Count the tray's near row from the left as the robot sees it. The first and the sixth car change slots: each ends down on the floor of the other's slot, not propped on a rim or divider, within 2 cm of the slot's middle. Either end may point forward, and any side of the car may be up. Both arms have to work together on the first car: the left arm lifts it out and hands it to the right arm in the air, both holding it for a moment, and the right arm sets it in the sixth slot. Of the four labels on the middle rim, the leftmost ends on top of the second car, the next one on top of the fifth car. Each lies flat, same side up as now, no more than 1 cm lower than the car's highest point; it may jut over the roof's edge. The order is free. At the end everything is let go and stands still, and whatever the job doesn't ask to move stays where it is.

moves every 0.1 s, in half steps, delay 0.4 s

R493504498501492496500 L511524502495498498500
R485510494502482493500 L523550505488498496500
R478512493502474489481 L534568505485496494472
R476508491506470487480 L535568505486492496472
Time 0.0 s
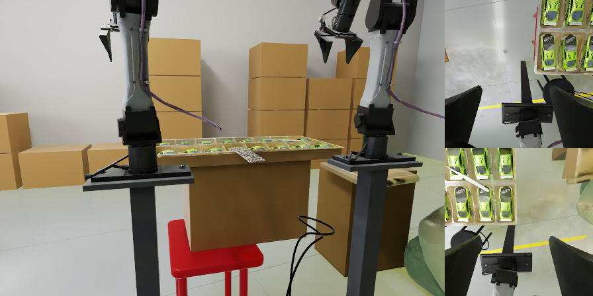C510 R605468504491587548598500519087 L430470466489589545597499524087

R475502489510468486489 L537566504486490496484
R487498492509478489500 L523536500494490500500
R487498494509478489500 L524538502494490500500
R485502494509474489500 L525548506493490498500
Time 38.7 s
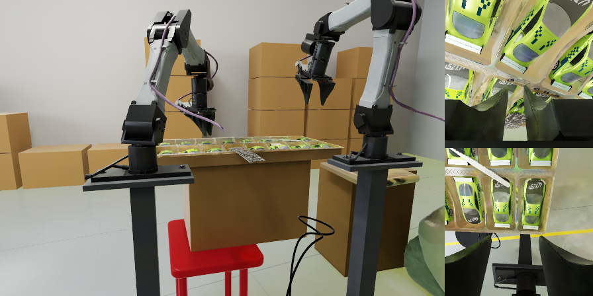C510 R587505501488594531597505522061 L487533499500600509573494568019

L501504497
hold
hold
hold
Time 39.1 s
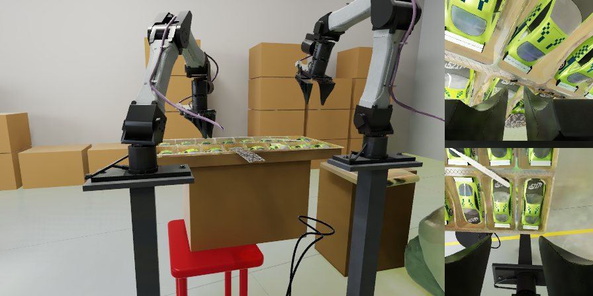C510 R587505501488594531597505522061 L488535497500600506573496568019

L502506499498504501500
L503512497496508499500
L503512497497508499500
L503510497498508501500
L501508497498506501500
L499510498496506501500
L497514497496506501500
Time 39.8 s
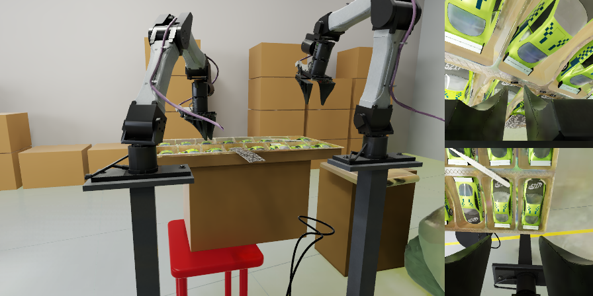C510 R587505501488594531597505522061 L488537496501600503573497568019

L497514497496506501500
L497510499496506501500
L497506499
L498504501
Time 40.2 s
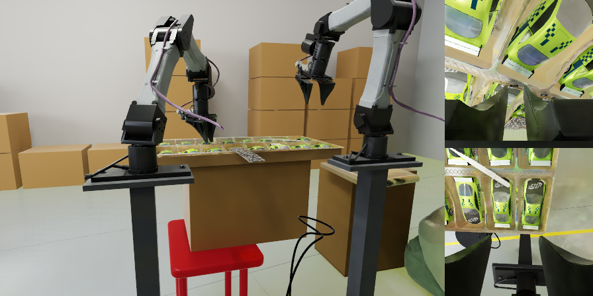C510 R587505501488594531597505522061 L489539496501600502574498568019

L498504501
L498504501
L498504501
L498504501
L498504501
L498504501
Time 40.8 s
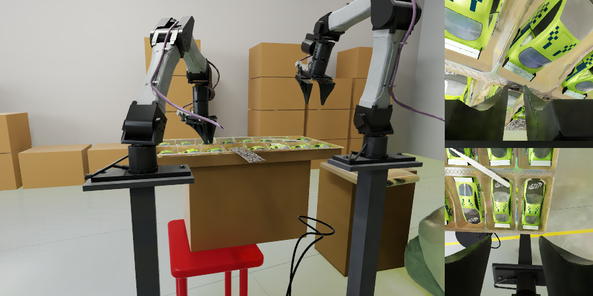C510 R587505501488594531597505522061 L489540495501600501574499567019

L498504501
L497504499
L497504499
L497504499
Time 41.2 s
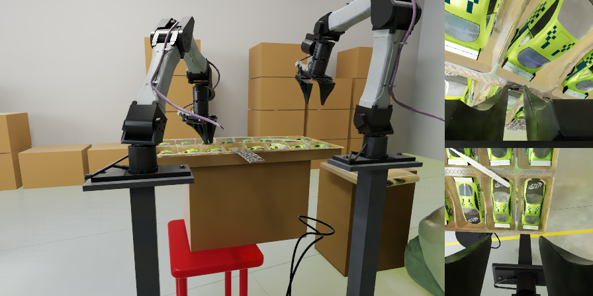C510 R587505501488594531597505522061 L489540495501600501576499565019

L497504499
L497504499500498500489
L497502499500498500489
L497504497499498503494
L497504497
L495504498
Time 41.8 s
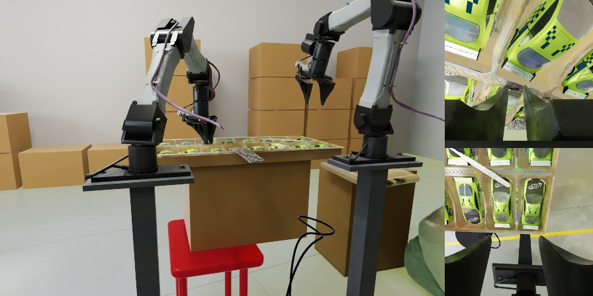C510 R587505501488594531597505522061 L489540496501600501576499565017

L495502498
L495504498
L495504498
L499478509506498500500
L501454521511498501500
L500424519515500499500
L501392516516502497500
L495400491517510494500
L486416471520520491500
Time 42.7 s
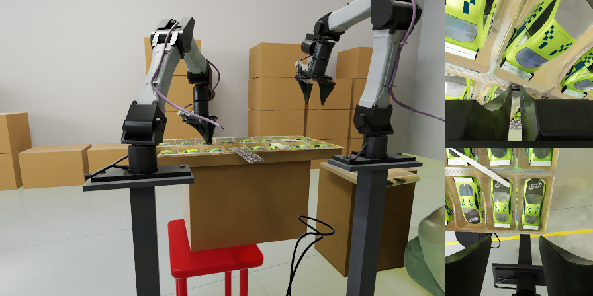C510 R587505501488594531597505522061 L489540496501600501576499565009

L475428445518528492500
L482438460516526492500
L478448459516528492500
L471458453516530492500
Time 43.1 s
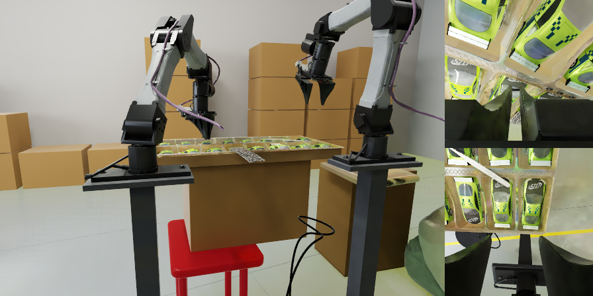C510 R587505501488594531597505522061 L487535493498600498576503564009

L465458442514532493500
L474456460516528492500
L481468477518524492500
L487480486516520492500
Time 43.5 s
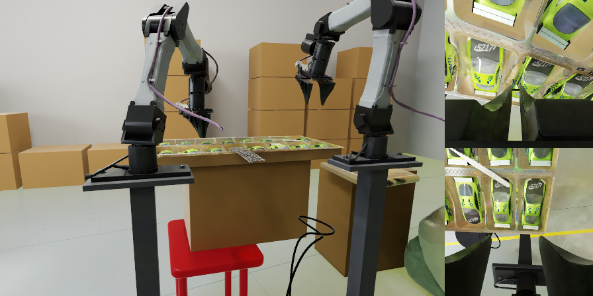C510 R587505501488594531597505522061 L483533482498600498584503555009

L488484485514518493500
L491482492514514493500
L494472502516510492500
L498472511518506492500
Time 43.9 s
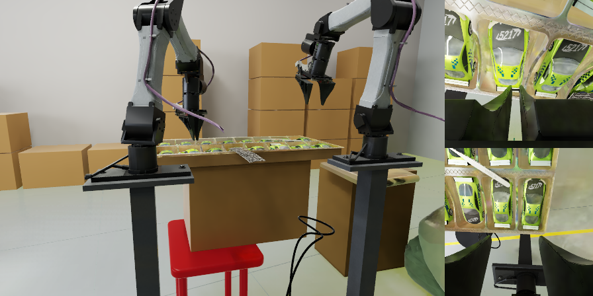C510 R587505501488594531597505522061 L479534474498600498590503544009

L501472515518504492500
L503476514516504492500
L503478514514502493500
L503480516514502493500
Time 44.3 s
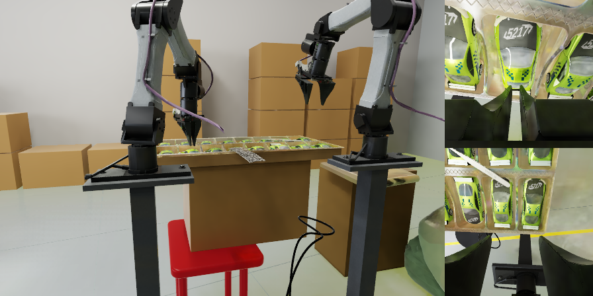C510 R587505501488594531597505522061 L477537470498600497592503539009

L503480514514502493500
L503478514512502492500
L504474511512502492500
L505472513512502492500
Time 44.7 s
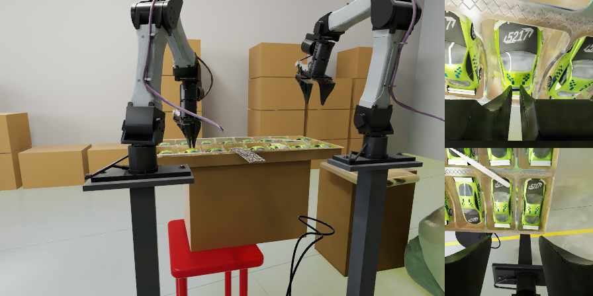C510 R587505501488594531597505522061 L477539470498600498592503538009

L505472513512502492500
L505472513512502492500
L505474513512502492500
L506478511511502494500
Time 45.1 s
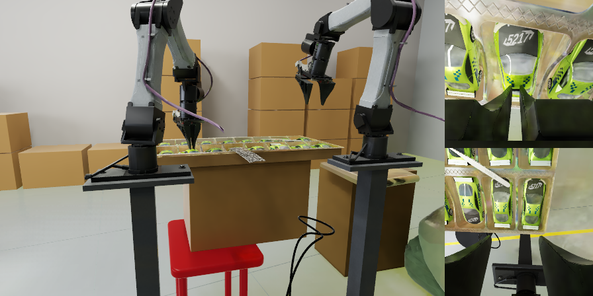C510 R587505501488594531597505522061 L476540470498600499592502538009

L506486504505502496500
L504494501
hold
hold
hold
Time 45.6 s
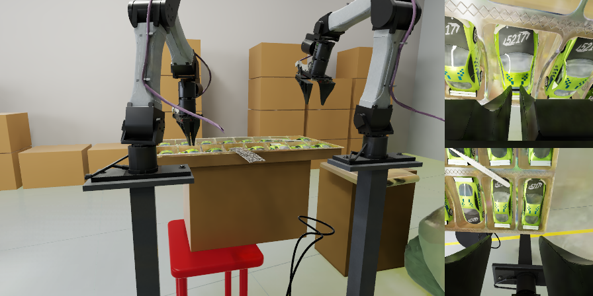C510 R587505501488594531597505522061 L476536472500600504593499537009

hold
L500506500
L500512500496500501500
L500516500
